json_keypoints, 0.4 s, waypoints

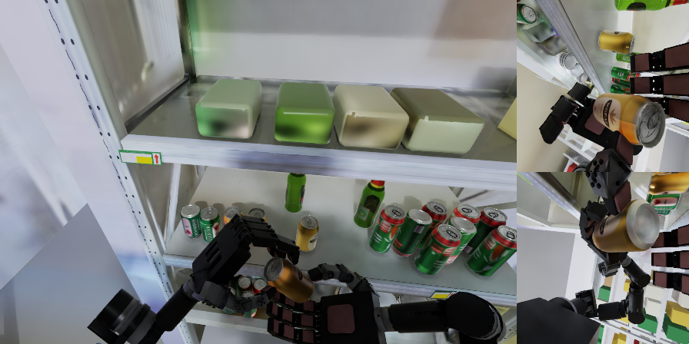R 412 -108 132, 86 52 1, -49 81 -33, 84, tips -29 89 163, -4 178 202, -5 203 177, -4 221 147. L 412 -47 174, -49 -82 29, -86 50 -3, 46, tips -27 -96 160, -16 -165 175, -35 -165 135, -35 -180 106. Base. Camera 105 0 685, 81 -1 -59, 0 -100 1
{"right": {"points": [309.4, -170.0, 131.8, 437.4, -150.0, 149.5, 386.5, -65.6, 115.5], "thumb": [-29.4, 89.3, 163.3], "index": [-3.6, 178.4, 201.5], "middle": [-5.2, 202.8, 177.0], "ring": [-4.1, 220.7, 146.6]}, "left": {"points": [470.1, 51.7, 140.0, 383.0, -30.8, 173.4, 440.2, -63.9, 175.2], "thumb": [-27.0, -95.7, 160.0], "index": [-16.4, -164.7, 175.2], "middle": [-34.8, -165.2, 135.4], "ring": [-35.2, -180.3, 106.0]}, "base": [0.0, 0.0, 0.000]}

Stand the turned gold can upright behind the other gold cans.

{"right": {"points": [309.2, -170.0, 131.8, 437.2, -149.8, 149.3, 386.4, -65.7, 115.4], "thumb": [-29.5, 89.2, 163.1], "index": [-4.1, 177.9, 201.1], "middle": [-4.9, 203.1, 177.2], "ring": [-4.3, 220.5, 146.5]}, "left": {"points": [470.6, 104.5, 188.6, 384.2, 21.7, 222.2, 440.0, -10.7, 224.0], "thumb": [-26.8, -95.7, 160.2], "index": [-17.1, -165.4, 175.9], "middle": [-34.7, -165.3, 135.5], "ring": [-34.8, -181.1, 106.6]}}
